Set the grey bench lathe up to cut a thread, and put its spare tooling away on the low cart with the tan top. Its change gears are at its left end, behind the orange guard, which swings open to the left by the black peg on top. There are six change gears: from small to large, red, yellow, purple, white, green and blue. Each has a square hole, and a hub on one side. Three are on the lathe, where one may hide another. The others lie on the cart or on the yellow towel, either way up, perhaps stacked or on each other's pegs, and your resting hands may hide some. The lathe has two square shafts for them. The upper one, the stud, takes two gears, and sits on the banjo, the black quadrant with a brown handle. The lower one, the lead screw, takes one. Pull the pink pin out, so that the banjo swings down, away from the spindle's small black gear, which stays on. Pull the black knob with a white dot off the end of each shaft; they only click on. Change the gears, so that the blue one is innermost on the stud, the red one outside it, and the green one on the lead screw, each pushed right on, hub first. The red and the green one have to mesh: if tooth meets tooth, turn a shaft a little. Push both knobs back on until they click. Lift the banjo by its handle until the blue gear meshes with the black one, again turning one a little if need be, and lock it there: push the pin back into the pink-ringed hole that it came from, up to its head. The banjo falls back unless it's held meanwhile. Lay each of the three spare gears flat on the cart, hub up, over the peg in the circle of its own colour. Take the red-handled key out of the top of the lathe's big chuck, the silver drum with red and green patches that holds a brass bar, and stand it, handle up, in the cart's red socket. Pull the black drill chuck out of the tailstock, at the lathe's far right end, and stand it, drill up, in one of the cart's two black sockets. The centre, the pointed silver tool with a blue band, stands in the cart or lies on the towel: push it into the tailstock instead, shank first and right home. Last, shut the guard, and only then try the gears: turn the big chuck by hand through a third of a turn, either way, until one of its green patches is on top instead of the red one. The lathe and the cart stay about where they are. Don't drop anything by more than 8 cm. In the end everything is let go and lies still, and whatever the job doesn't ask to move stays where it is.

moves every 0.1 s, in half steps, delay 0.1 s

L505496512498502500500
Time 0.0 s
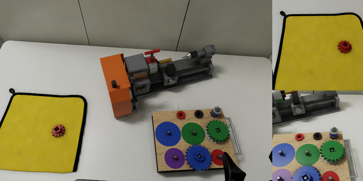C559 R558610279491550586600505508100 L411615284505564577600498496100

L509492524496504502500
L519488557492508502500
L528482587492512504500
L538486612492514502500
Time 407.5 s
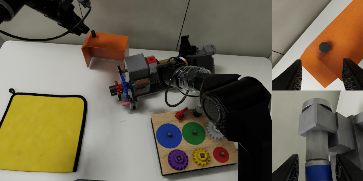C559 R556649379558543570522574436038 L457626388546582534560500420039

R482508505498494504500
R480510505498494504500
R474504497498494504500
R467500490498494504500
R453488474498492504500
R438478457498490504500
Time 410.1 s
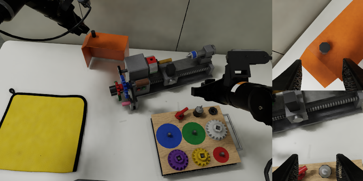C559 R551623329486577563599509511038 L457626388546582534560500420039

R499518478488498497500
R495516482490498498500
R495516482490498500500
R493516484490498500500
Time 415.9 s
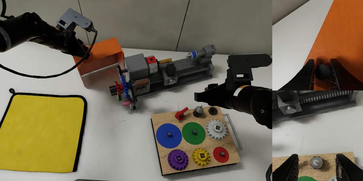C559 R554625326490579560599504512038 L457636373537581546578499438015

R492510490494498500500 L518506425498484500500
R494510490494498500500 L517506437498486500500
R494510490494498500500 L529506437498486500500
R494510490494500502500 L539506432498484500500
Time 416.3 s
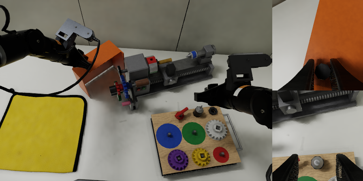C559 R553625326490579560599504512038 L458636363532581549584499446015

R494510490494500502500 L535504444498486500500
R494510490494500500500 L545504444498486500500
R492510490494498500500 L555504443498482500500
R494510490494500502500 L548504456500486498500
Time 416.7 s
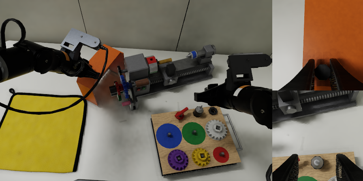C559 R553625326490579560599504512038 L463637353526582551589499455014

R494510490494498500500 L556504457500484498500
R494510490494500502500 L564502457502484498500
R492510490494500502500 L558502463502486498500
R492510490494500502500 L557502473502488498500
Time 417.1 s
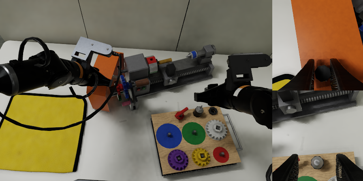C559 R553625326490579560599504512038 L469637347521582553594499465015

R494510490494500502500 L555502479502490498500
R494510490494498500500 L555502481502492498500
R494510490494498500500 L547502486502494498500
R492510490494500502500 L542502492502496498500
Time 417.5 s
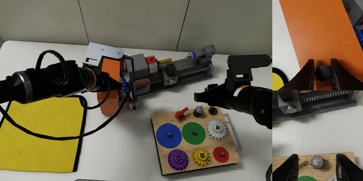C559 R553625326490580560599504512038 L475637343516582555596499474015

R494510490494500502500 L538502494502498498500
R494510490494500502500 L536500494502498498500
R494508490494500502500 L536500496
R492508490494498502500 L536500496502500498500
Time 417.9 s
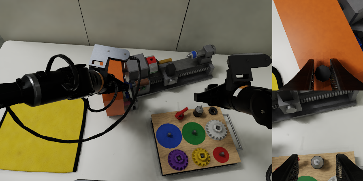C559 R553625326490580560599504512038 L479637341513582556598499478015

R492508490494498502500 L536502496
R492510490494498500500 L534502498502502498500
R494510490494498500500 L530500499
R494510490494500502500 L526500501
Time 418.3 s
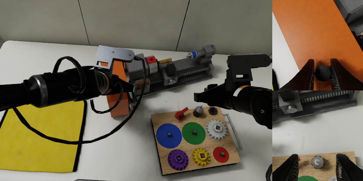C559 R553625326489580560599504513038 L482637340512582556598499480015

R494508490494500500500 L522500501
R494508490494500500500 L520500501
R494510490494500500500 L518502503
R494508490494498500500 L516502503
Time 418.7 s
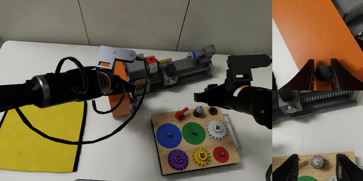C559 R553625326490580560599504512038 L483637340512582556598499480015

R494508490494498500500 L516500503
R494510490494498500500 L516500503
R494508490494498502500 L516500503
R494508490494498502500 L516500503
R494508490494498500500 L516502503
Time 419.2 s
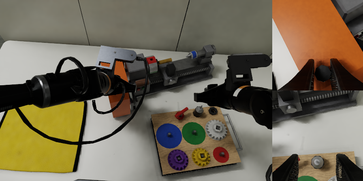C559 R553625326490580560599504512038 L483637340512582556598499480015

R496510490494500500500 L514500503
R496508492494500500500 L510500504
R494508490494500500500 L508502504
R496510490494500500500 L508500504
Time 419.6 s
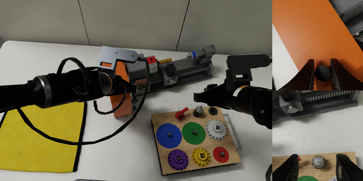C559 R553625326489580560599504513038 L484637340513582556598499480015

R496510492494500500500 L508500504
R496508490494498500500 L508500504
R496508490494498500500 L508500504
R494508490494500500500 L508502504
R494508490494498500500 L508502504
R494510490494500502500 L508500504
R494510490494500500500 L508500504
R494508490494500502500 L506500504
R494508490494500502500 L508500504
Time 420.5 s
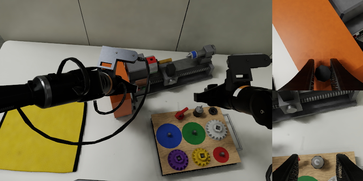C559 R553625326490580560599504512038 L484637340513582556598499480015

R494508490494498500500 L508502504
R494508490494498500500 L506500504
R486508503496504508500 L504500502500500500490
R481506513499510514500 L500500502
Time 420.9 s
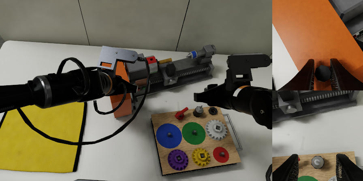C559 R553625326490580560599504512038 L484637340513582556598499480015

R462504542506524534500 L500500502500500500526
R447502567512534549500 L500500502500500500526
R432498581515540563500 L498490498500500500518
R426494586515544569500 L492482492
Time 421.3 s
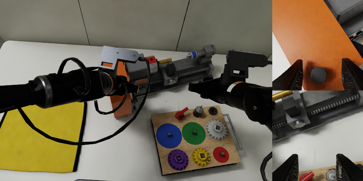C559 R549625333485574566598520500038 L485637340514582556598498479038

R422492582514542575500 L481460485
R422492578514540577500 L469440479
R419492570508544572500 L420434498496492506500
R442496545502530548500 L426456504494492506500
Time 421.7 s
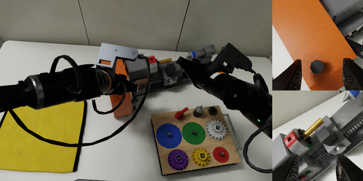C559 R537624346476559577579558480038 L484630338515581556597497477040

R467500522499514524500 L444482505494492506500
R482504507496502508500 L466500500494494506500
R484508501 L478504497496496506500
R484510499 L478502497496494506500
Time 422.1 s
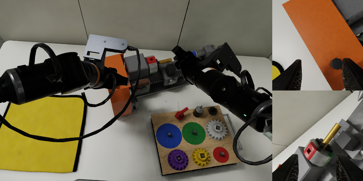C559 R533622350476554581567569474038 L479626339514582556598498479040

R484510499 L478502497498494504500
R484510499 L478502499498494504500
R486510499 L480502499498496504500
R486510499 L480502499498496504500
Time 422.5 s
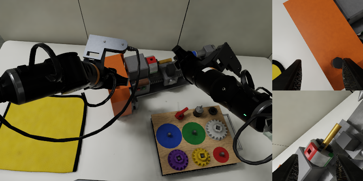C559 R533622351476554581567570474038 L478626339513582555598498479040

R484510499 L480502499498496504500
R484510499 L480502499498496504500
R486510499 L480502499498496504500
R486510499 L482502499
R484510499 L486500499
R486510499 L492500498
R486512499 L494500500
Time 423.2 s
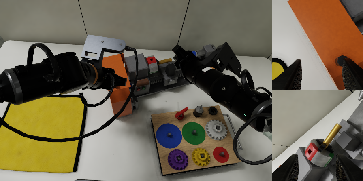C559 R533622351476554581567570473038 L477626338512583555598499480040

R486512499 L496500500
R484510497 L496502500
R486510497 L496500500
R486510499 L496500500
R486510499 L496500500
R484510497 L496500500
R484510497 L496502498
R486510499 L496500500
R486510497
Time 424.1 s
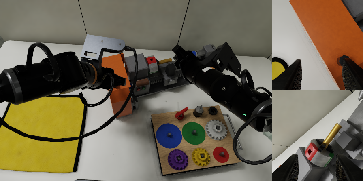C559 R533622351476554581566570473038 L476626339511583555598499481040

R486510497
R486512503496500504540 L478500503498498500540
R484512509498504508540 L456500508496498502540
R481512521501514522526 L409498514494496502525
R478512533504520534507 L373496518494494502506
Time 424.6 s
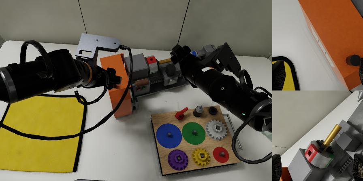C559 R533623352477553582564571472075 L471626339510583554598500482076

R464508540506522546500 L352494513496494500500
R450506541508518550500 L350492505498496498500
R440514535510512550500 L355490493502496498500
R439524531508508548500 L363490485504496498500
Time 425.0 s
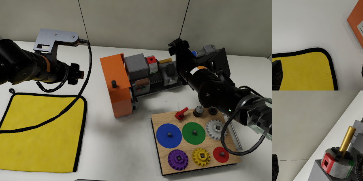C559 R531624357479546586545583467079 L448625341506585552599501487079

R441556523506502542500 L375490478510494498500
R443586517504498536500 L385490474512494497500
R448612499499492530500 L415492480512496499500
R451622484497490524500 L443492487512498499500
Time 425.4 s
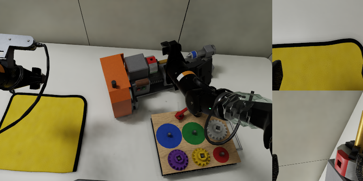C559 R523630363474534591522593471079 L424624337504584554600501492079

R461598478495490518500 L476494495508500500500
R469572479495490512500 L492496502506500498500
R477540485496492508500 L500496506
R481524489496494504500 L502496506
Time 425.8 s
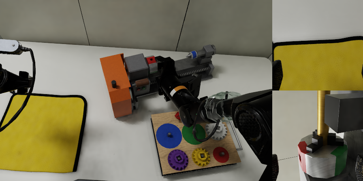C559 R518646361467531589511595472079 L417623334503583556600502492079

R488518491 L502496506
R492518490 L502496506
R492520490 L502498506
R492520490494498498500 L502498506
R492520490 L502498506
R492520490494498498500 L504496506
R492520490494498498500 L504496508
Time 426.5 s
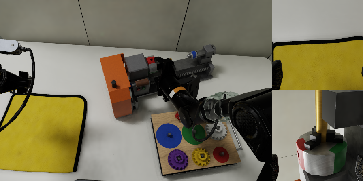C559 R518646361466529589510596472079 L417623334503582557600501492079

R492520490494498498500 L502498506
R492520490494498498500 L502498506
R492518492 L502498504
R496514494 L502498504
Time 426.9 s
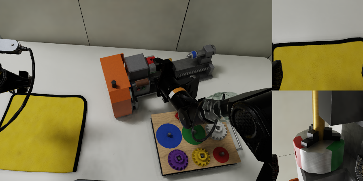C559 R517647361466530589511595472079 L417623335503582557600501492079

R498508496 L502498504
R500506498 L502498504
R500506498 L502498504
R500506498 L502498504
R500506498 L502498504
R500506498
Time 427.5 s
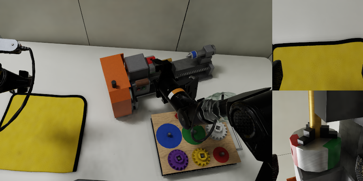C559 R516647360465531589511595471079 L417623335504582557600501492079

R500506498
R500504498
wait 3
R498502502502498500500
R496504506
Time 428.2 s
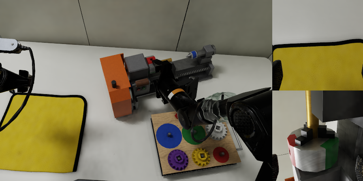C559 R516648360465532588511595470079 L417623335504582558600501492079

R493504516504500502500
R489500525510500504500
R484496535512498505500
R484494539514498505500
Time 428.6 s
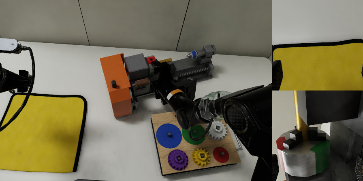C559 R516651361465533588512594469079 L417623335504582558600501492079

R487490529510498506500
R489494525506498504495
R491498524504500502495
R491498526
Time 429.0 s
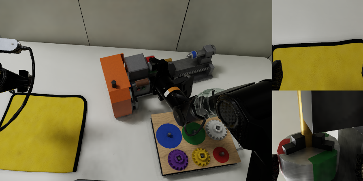C559 R514651365465528589510596474078 L417623335504582558600501492079

R489500529
R487500531
R488500535
R488500535504500502495
R488500535504498502506
R488500535
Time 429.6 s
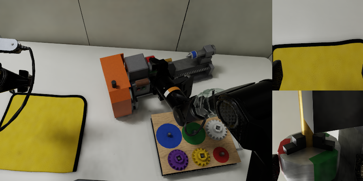C559 R514651365465527589509596474076 L417623335504582558600501492079

R489502529502500500506
R496502510
R498500506500500500506
R500500504
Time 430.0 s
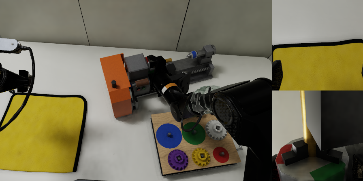C559 R512651369464526590509597476071 L417623335504582558600501492079

R500502504500500500506
hold
R500504502498500500506
R500504502
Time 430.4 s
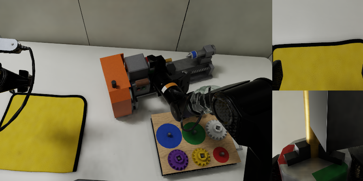C559 R512651369464525590509597476066 L417623335504582558600501492079

R500504502498500500506
R500506502
R500506500498500500506
R500508500
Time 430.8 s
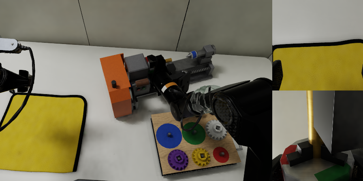C559 R512650370464525590509597477063 L417623335504582558600501492079

R500508500
R500508500
R500508500492500500500
R500508500486500499500
R500508500472500493500
R500510500459500490500
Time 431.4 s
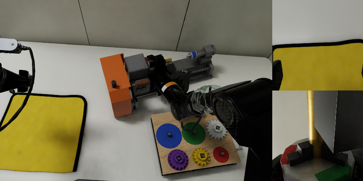C559 R512650370465528589510596474062 L417623335504582558600501492079

R500508500451500488500
R500508500449500486500
R500508500447500487500
R500508498447500487500
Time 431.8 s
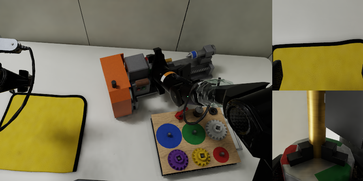C559 R512651369467551579517586451062 L417623335504582558600501492079

R500506498449500486500
R502506498449502486500
R500504496449498486500
R498504496447498491500
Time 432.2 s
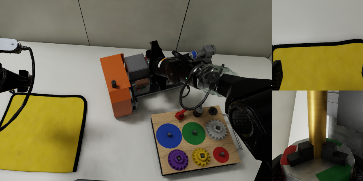C559 R512651369473572564523570432062 L417623335504582558600501492079

R500502496449500488500
R500502496451500488500
R500502496453502488500
R500500496455502488506
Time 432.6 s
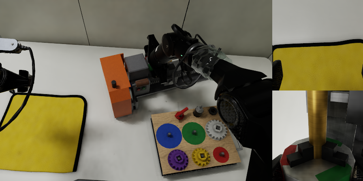C559 R513652368478591537529542414062 L417623335504582558600501492079

R500500496465502490500
R500500498476502493500
R498498498486502497500
R498498498494502498500
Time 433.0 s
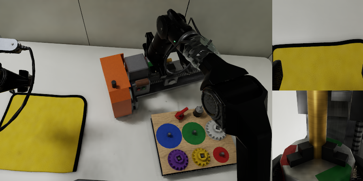C559 R513652367484597519531523408062 L417623335504582558600501492079

hold
hold
hold
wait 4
R498498502500502500518
